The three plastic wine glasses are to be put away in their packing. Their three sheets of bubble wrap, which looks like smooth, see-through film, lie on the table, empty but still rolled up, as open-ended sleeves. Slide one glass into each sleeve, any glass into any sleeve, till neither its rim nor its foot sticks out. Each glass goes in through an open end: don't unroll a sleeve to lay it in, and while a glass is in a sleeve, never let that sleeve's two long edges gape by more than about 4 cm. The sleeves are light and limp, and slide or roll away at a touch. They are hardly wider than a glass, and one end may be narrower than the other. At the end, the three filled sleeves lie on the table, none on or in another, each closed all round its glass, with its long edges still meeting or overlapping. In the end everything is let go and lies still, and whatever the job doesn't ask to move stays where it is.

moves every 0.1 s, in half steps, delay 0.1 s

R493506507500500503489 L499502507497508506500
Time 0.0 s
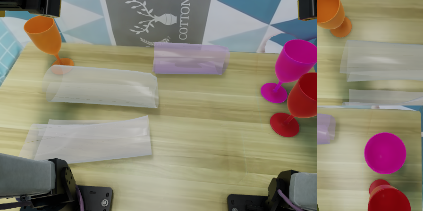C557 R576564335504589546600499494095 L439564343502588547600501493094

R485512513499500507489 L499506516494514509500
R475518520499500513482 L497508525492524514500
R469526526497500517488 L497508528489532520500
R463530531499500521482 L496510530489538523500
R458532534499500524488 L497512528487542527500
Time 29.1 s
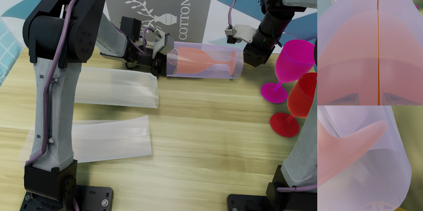C557 R567629369498599513558491581000 L516633374597525496495506400019

R520456500 L455484495
R521428504 L443476495499506496500
R516410504506500494500 L439468496500508494500
R513402499510500493500 L441462495503510492500
R508404486507500490500 L443462492501510493500
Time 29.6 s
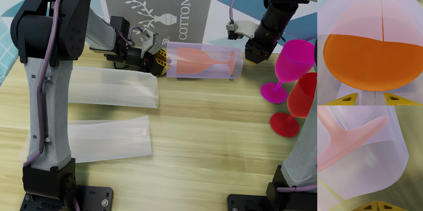C557 R567623368496600509558495581000 L505633375596529497496504400019

R507396484507502490500 L446466489500510494500
R508398491507502487500 L456446493494500503500
R510406490506504489500 L463432500487488510500
R514426491506504489500 L479442496487488510500
R520432489504506490514 L476430502485480516500
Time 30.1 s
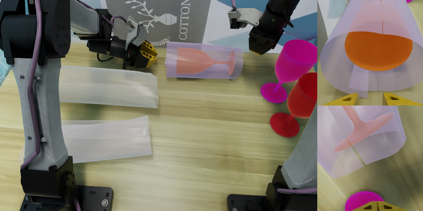C557 R565612364498600507557496582000 L495623377594534500498505400019

R523432489503506489510 L467436502476474518500
R524430490501506490534 L458440495466464520500
R527434487501508490525 L453438490463460520500
R531446483499508493540 L453446479460458517500
R534458480496508493528 L456452473458456514500
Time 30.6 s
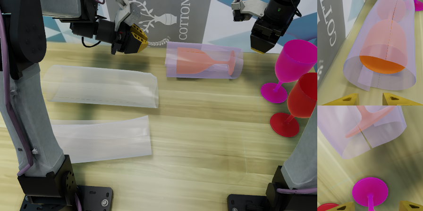C557 R566605362499600503558498581048 L488609376588546513518494402019

R538464481496508493540 L457466466455456512500
R541470484497508492527 L459470462456454510500
R541478484497506492520 L462476456456454507500
R541482487497504492507 L460478452458454506500
R535482493500504492500 L462480451459454504500
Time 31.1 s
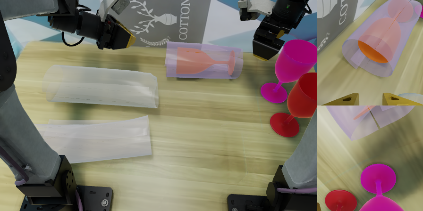C557 R569603357499600497561503579094 L480601367579556525545475414019

R530482498501502493500 L460484449459452504500
R524482504504500493500 L463488446459454504500
R523482506506500491500 L464490445459454504500
R523482508506500491500 L466492446459454504500
R523482508506500491500 L466496444459454504500
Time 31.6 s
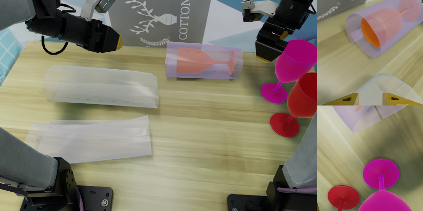C557 R570603356499600496561504579094 L473596356568565533567461437019

R521484507506500494500 L467498445459454504500
R514490503 L470502448459456504500
R508496500 L477506463466466503500
R501496501 L480508469470468502500
L481510473473472502500
